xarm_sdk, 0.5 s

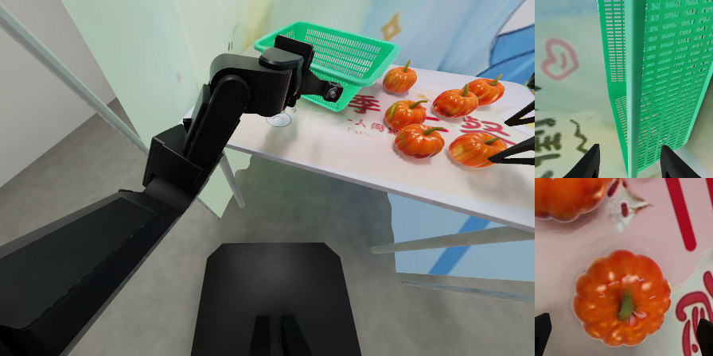R 425 -442 72, 31 6 -95, 75 -62 21, 99. L 603 -46 120, 89 -41 -22, -16 17 -97, 39. Base. Camera 218 28 288, 50 0 -87, -1 -100 0
right.set_servo_cartesian([424.8, -441.8, 72.5, 167.5, -13.8, 53.5])
right.set_gripper_position(845)
left.set_servo_cartesian([603.2, -45.5, 119.8, -102.8, 5.1, -115.9])
left.set_gripper_position(335)
base.move(0.0, 0.0, 0.0)

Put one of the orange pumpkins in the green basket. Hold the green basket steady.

right.set_servo_cartesian([435.0, -440.1, 37.5, 169.9, -12.5, 51.7])
left.set_servo_cartesian([643.7, -65.5, 107.3, -108.4, 4.1, -116.4])
left.set_gripper_position(341)
base.move(-0.2, 0.1, 0.0)
